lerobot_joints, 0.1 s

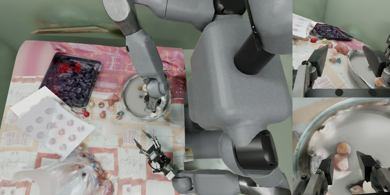R joints -150 -78 68 119 114 -27 41, 229 -42 59, 7 3 -100, 96 -28 6, 42. L joints 100 -66 -34 -98 -34 -22 52, 294 144 161, 69 -72 -2, -70 -67 25, 61. Camera 261 208 1064, 0 -29 -96, -100 1 0
{"right_j1.pos": -150.1, "right_j2.pos": -77.6, "right_j3.pos": 68.4, "right_j4.pos": 118.7, "right_j5.pos": 113.7, "right_j6.pos": -26.6, "right_j7.pos": 40.7, "right_grip.pos": 48, "left_j1.pos": 100.1, "left_j2.pos": -66.5, "left_j3.pos": -34.2, "left_j4.pos": -98.2, "left_j5.pos": -33.9, "left_j6.pos": -21.6, "left_j7.pos": 52.4, "left_grip.pos": 69}

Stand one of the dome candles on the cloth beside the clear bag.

{"right_j1.pos": -151.8, "right_j2.pos": -77.3, "right_j3.pos": 67.7, "right_j4.pos": 117.2, "right_j5.pos": 112.8, "right_j6.pos": -25.6, "right_j7.pos": 40.0, "right_grip.pos": 47, "left_j1.pos": 100.1, "left_j2.pos": -66.5, "left_j3.pos": -34.3, "left_j4.pos": -98.2, "left_j5.pos": -33.9, "left_j6.pos": -21.6, "left_j7.pos": 52.4, "left_grip.pos": 68}
